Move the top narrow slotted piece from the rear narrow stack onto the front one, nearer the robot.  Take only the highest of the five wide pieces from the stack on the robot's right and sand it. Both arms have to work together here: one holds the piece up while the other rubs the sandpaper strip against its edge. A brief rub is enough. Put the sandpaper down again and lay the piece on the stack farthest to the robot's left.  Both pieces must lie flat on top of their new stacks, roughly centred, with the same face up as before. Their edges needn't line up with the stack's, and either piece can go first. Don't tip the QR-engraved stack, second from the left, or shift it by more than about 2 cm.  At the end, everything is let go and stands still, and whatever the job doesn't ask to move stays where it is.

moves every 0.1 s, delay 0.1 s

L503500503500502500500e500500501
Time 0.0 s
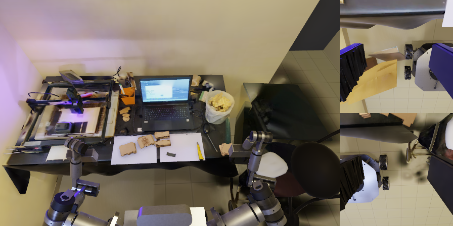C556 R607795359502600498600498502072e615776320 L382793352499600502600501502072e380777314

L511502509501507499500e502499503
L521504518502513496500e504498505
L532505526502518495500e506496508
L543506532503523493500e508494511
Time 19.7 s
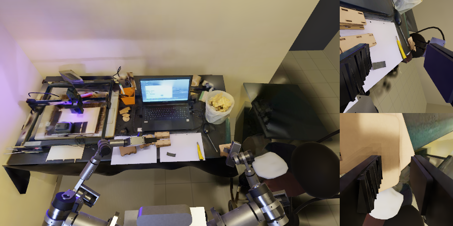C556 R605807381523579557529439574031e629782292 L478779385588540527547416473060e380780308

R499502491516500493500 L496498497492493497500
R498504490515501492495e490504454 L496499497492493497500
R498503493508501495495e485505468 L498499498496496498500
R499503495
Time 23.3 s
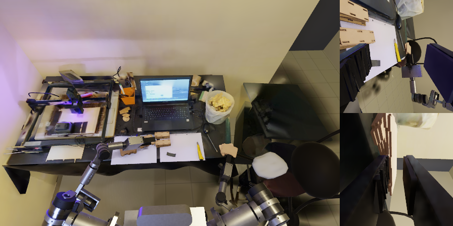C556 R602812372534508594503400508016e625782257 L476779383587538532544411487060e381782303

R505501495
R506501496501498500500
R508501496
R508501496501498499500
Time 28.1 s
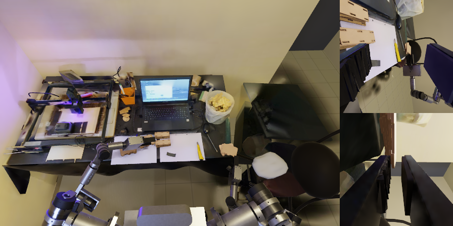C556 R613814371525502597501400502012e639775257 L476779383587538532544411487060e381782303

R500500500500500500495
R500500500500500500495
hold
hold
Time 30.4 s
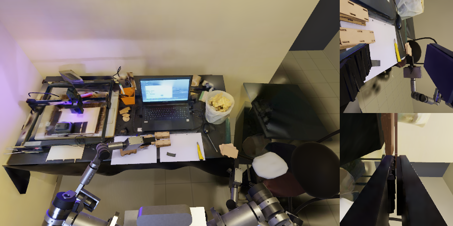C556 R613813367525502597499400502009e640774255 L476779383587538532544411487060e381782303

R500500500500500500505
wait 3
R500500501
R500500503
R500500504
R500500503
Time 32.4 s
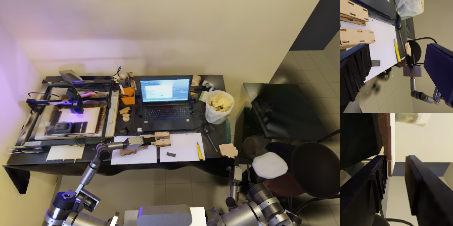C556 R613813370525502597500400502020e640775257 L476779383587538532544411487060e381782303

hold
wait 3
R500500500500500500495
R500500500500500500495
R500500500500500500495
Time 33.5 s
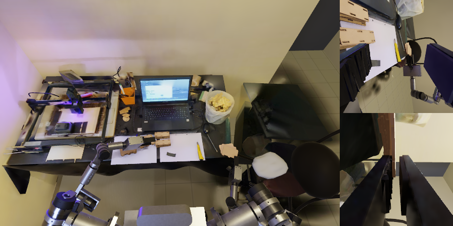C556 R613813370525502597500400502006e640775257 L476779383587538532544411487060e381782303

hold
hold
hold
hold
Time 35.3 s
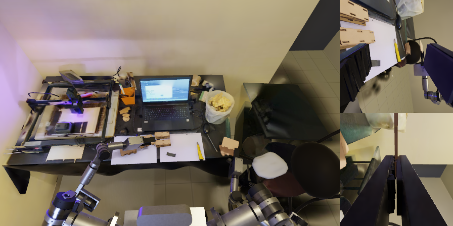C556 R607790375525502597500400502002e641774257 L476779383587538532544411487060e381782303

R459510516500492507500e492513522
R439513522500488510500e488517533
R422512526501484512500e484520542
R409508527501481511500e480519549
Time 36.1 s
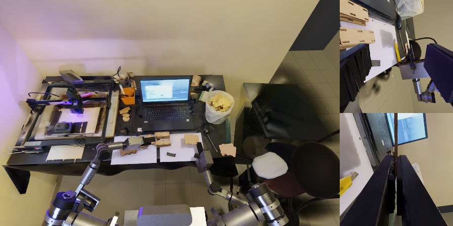C556 R544797389480503598524403508002e626785289 L476779383587538532544411487060e381782303

R413487508504481504500e471497554
R426486505504484502500e474493548
R441487503503487501500e478492539
R457489502503490500500e484492529
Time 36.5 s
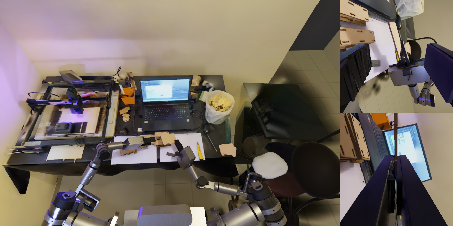C556 R510792391455498589527404511002e614784309 L476779383587538532544411487060e381782303

R475494501502494500500e491495517
R491497500e496498506
hold
hold
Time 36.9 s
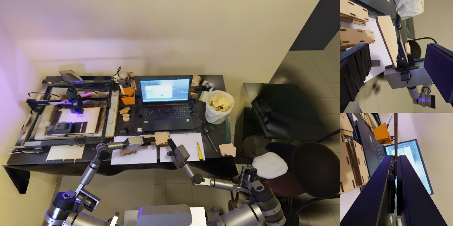C556 R501790391449496586526404511002e610782316 L476779383587538532544411487060e381782303

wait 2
L502503499497498497495
L503505498493496495495
L504507496490494493495
L506508496490492491495
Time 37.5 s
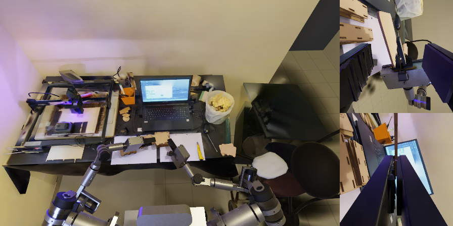C556 R501790391449496586526404511002e610782316 L477780383587535533539408495055e382784300

L508509497490493492495e500505484
L510509498491494493495e497502490
L510508501496497496495
L511507502499500499495
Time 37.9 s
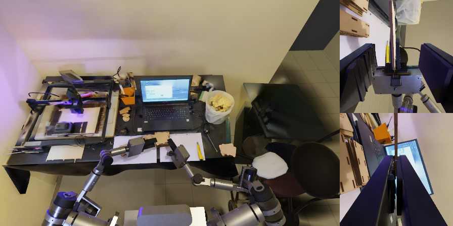C556 R501790391449496586526404511002e610782316 L480783383588529538528404510047e384786294

Re499502495 L506502502500500500495
Re499502495 L502499501500500500495e495498504
L500500500500500500495e493498504
L500501500500500500495
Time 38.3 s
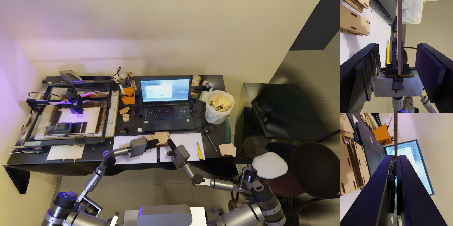C556 R501790390448496585527404512002e610783315 L483784383588529538527404511039e385786295

L500500500500500500495
L500500500500500500495
L500500500500500500495
L500500500500500500495
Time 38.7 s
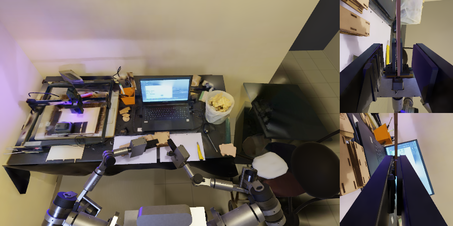C556 R501790390448496585527404512002e610783315 L483784383588529538527404511031e384786295

L500500500500500500495
L500500500500500500495
L500500500500500500495
L500500500500500500495
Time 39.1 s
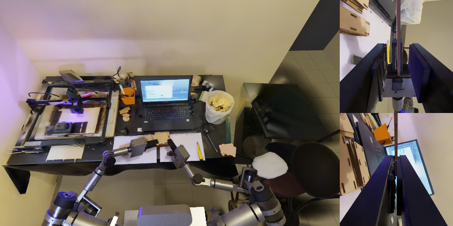C556 R501790390448496585527404512002e610783315 L483784383588529538527404511023e384786295

L500500500500500500495
L500500500500500500495
L500500500500500500495
L500500500500500500495
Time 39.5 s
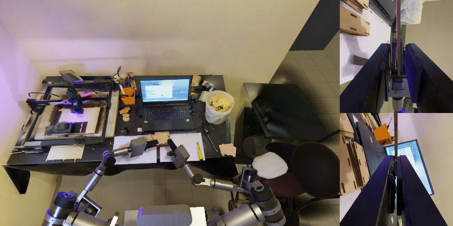C556 R501790390448496585527404512002e610783315 L483784383588529538527404511015e384786295

L500500500500500500495
L500500500500500500495
L500500500500500500495
hold
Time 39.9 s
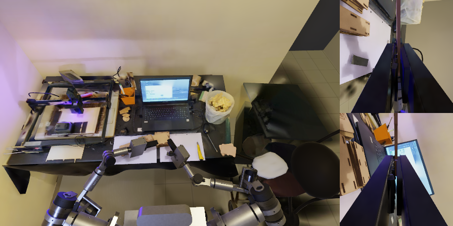C556 R501790390448496585527404512002e610783315 L483784383588529538527404511003e384786295

hold
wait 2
R500501500500500500518
R500501500500500500518
R500500500500500500505
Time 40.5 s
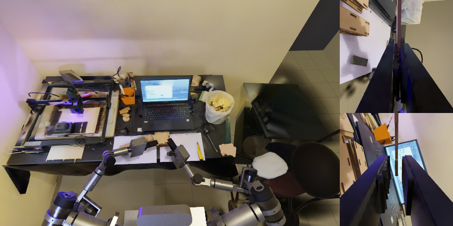C556 R501790391448496586527404512016e610783315 L483784383588529538527404511002e384786295

hold
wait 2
R503500495
R506500490
R507501488
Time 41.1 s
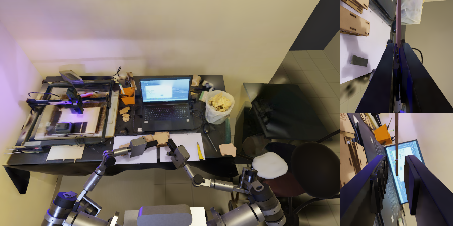C556 R501790389448496585527405512019e611783314 L483784383588529538527404511002e383785295

R505501492 Le490496506
R505502492496501499507 L499500500502502502500e485494508
R507503490493501498507 L497502499505504504500
R508503490492501499500 L496500500507504503500
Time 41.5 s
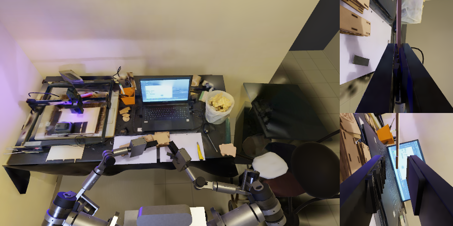C556 R503791384448500585526405515024e613784312 L482784383588530537529405509002e380784297

R506502493495501500500 L497500500504502502500
R505504495491501499500 L496501499507504504500
R506506496485502497500 L494502498512507506500
R506504497483503497500 L493502499513508507500
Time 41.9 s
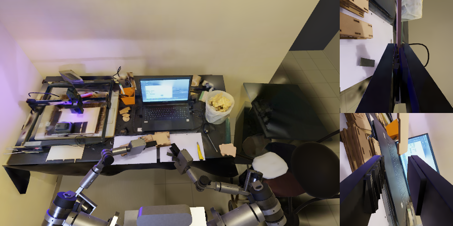C556 R506793382450513586523407528025e615783312 L481785382588531535535406496002e377783299

R505503498483503497500 L493502499513509507500
R504503499483502498505 L493501500513509507500
R504503499484502498505e489498509 L493501500513508507500
R503504499484503497500e485499508 L494501499514508508500
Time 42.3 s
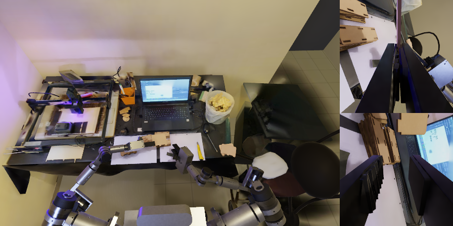C556 R509796381456538581519416550029e613781317 L478785382589535530543414473002e371779303

R502505498483503498500 L494502499513508508500
R501504498483503498500 L493501499513508507500
R501504498483503497500 L493501499514508507500
R499504498484502497505 L494502499513508507500
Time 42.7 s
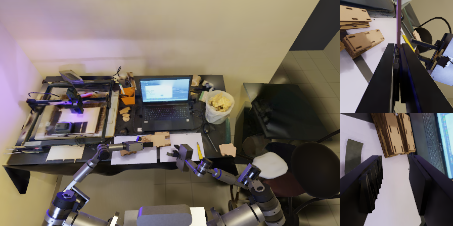C556 R511798380462560570518430569030e606780321 L475787381587541527549427452002e367776307

R499505499484502498505 L494501500513508507500
R499505499483503498500 L493501500513508507500
R498505499483503497500 L493501499513509507500
R496505499484502497500 L494501499513508507500
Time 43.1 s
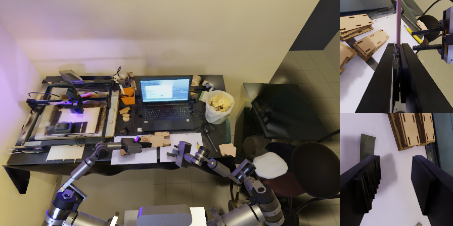C556 R512801379469578554518449584035e597776327 L472787381586546524549444433002e364773310

R496505499486502498500 L495501500512507507500
R497503500491502499500 L496502499508505505500
R498503499491501499505 L496501500507504504500
R498504499490501498505 L496501499508505504500
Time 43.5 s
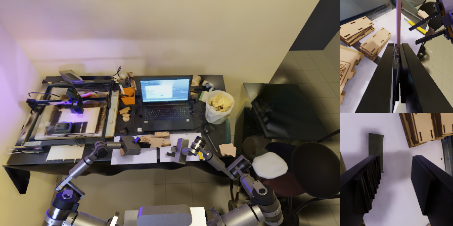C556 R511804379474588540519464592036e590773331 L471788380584550523546459421002e362770312

R497503500491502498500 L496501499508505504500
R497501500494501499500 L497500500505503503500
R498501499494501499500e488498499 L497500500505503503500
R499503499493501499500e486498499 L497500500507504503500
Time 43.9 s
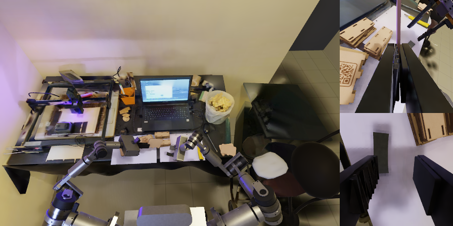C556 R510805378477593529520475595039e585770334 L469788380582553523543470415002e360769313

R498503499493501499500 L497501500507504503500
R498503499494501499500 L497501500506504503500
R498501499496500499500 L498501500503503502500
R499501500497500499500 L498500500503502502500
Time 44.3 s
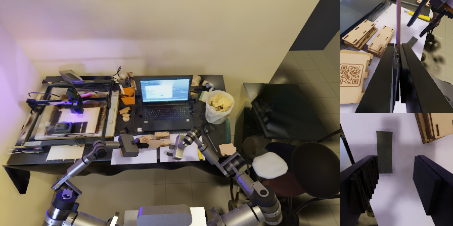C556 R510806378480596521521483596039e580768334 L468788380581554523539480410002e359767313

R499501500496501500500 L498500499504502502500
R499501500496501500500e491499498 L498501499505503503500
R499501500496501499500e490499498 L498501500504503503500
R498502498496501499500 L497500500504502502500
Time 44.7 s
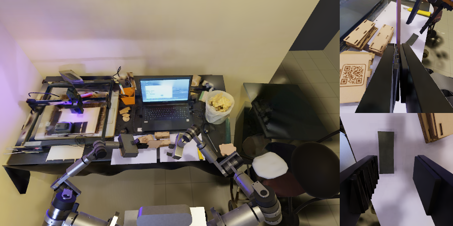C556 R509807378481597515521489597039e578767334 L467789379579556523536486408002e358766314

R498501499496500499500 L497500500505502502500
R499501500 L498501500503502502500
R499501500498500500500 L499501500503502502500
R499502499496501500500 L498500499504503502500
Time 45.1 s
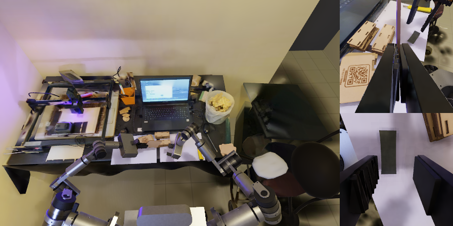C556 R509808377482598511522493597039e575766335 L466788380578557524534493406002e358766314

R499502500495501499500 L498500499504503502500
R499501500496501499500 L498500500504502502500
R499500500497500500500 L498501500503502501500
hold
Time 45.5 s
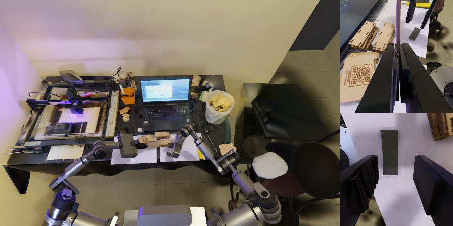C556 R509809377483598505523499597039e574764336 L465789379577558524530499405002e357765314

Re495501497
Re495501497
hold
hold
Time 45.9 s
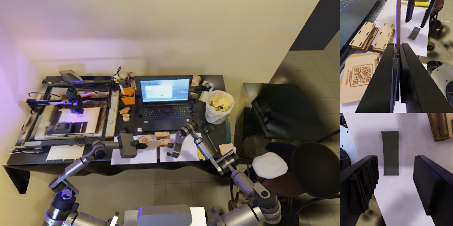C556 R509808377483598504523500597039e572764335 L465789379577558524529500404002e357765314

hold
R498506498
R496511497
R496511497
R497511497
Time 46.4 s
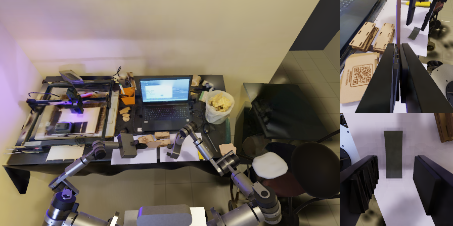C556 R508811376483598504523500597039e572765334 L465789379577559524529500404002e357765314

R498512497
R499510498
R499508499
R500508500
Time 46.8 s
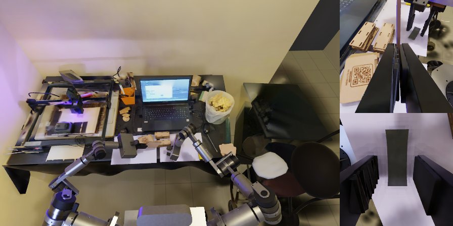C556 R507815375483598504523500597039e572766333 L465789379578558524529500404002e357765314

R500505500500499499495
R500502500500499499495
R500500500500500500494
R500500500500500500494
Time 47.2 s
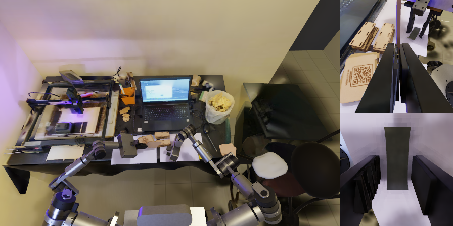C556 R507817375484599503522500598033e572767332 L465789379578558524529500404002e357765314

R500500500500500500494
R500500500500500500494
R500500500500500500494
R500500500500500500494
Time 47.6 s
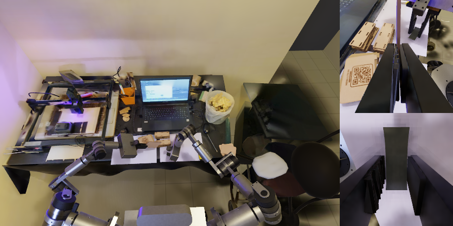C556 R507817375484599503522500598023e572767332 L465789379578558524529500404002e357765314

R500500500500500500494
R500500500500500500494
R500500500500500500495
R500500500500500500507
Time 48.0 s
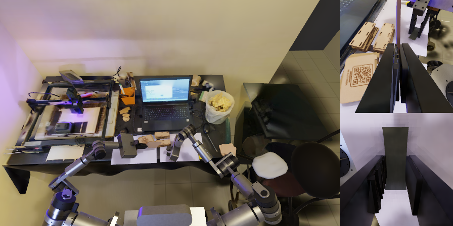C556 R507817375484599503522500598021e572767332 L465789379578558524529500404002e357765314

R500494500
R500489500
R500483501
R500478501
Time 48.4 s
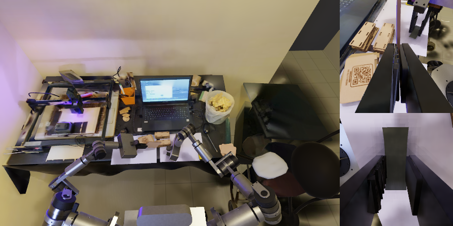C556 R507814375484599503521500598021e572766333 L465789379578558524529500404002e357765314

R499481501
R499486501
R500494500
hold
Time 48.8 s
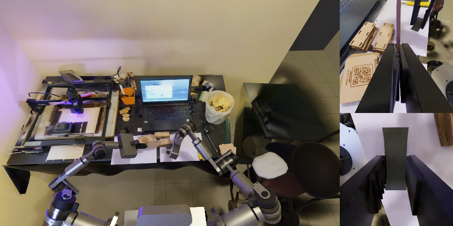C556 R506808375484599504521500598021e571763335 L465789379578558524529500404002e357765314

hold
hold
R498493505500497505500
R497486511500493509500
R498482515500491512500
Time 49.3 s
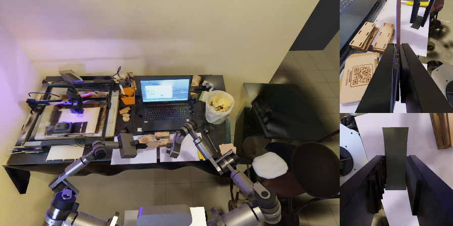C556 R506805376479598502518501598021e572763336 L465789379578558524529500404002e357765314

R497479517500490514500
R497479518500490514500
R497479517500489514500
R495479515500489514500
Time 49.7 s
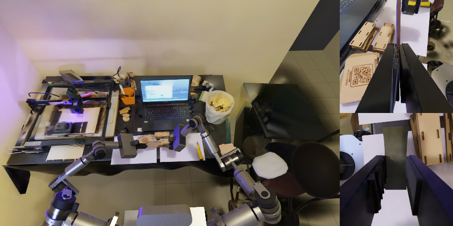C556 R504797383460591496501504600021e577761340 L465789379578558524529500404002e357765314

R492479514499490514500
R486480510499490514500e494489506
R482481506500490514500e491489505
R483488500500493509500
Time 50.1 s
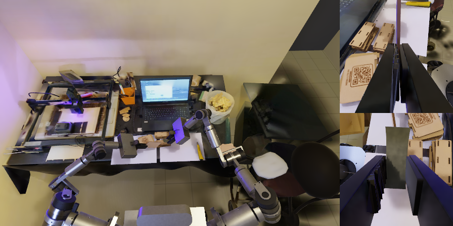C556 R500788388442581487484504599022e577757343 L465789379578558524529500404002e357765314

R488494498500496505500
R490496498500497504500
R492497498500498503500
R493497498500498503500
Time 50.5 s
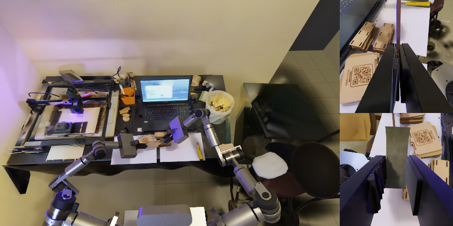C556 R495785387437576483477502597022e575755343 L465789379578558524529500404002e357765314

R493498498500498502500
R494498498500498502500
R494497498500498502500
R495498499500498502500
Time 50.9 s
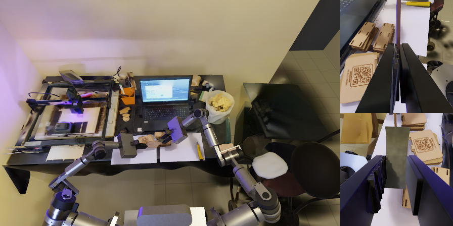C556 R492784386435574481474502597022e574754343 L465789379578558524529500404002e357765314

R495498499
R496498499500499502500
R498499499
R498501500
